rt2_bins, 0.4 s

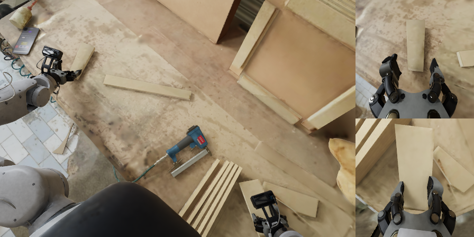R 362 -255 73, 26 32 -91, 85 -53 5, 60. L 292 727 61, 71 39 -58, 43 -90 -9, 78. Camera 205 4 915, 25 22 -94, 66 -75 0

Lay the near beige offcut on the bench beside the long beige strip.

0 126 173 177 130 127 141 214 112 121 177 128 128 128 89
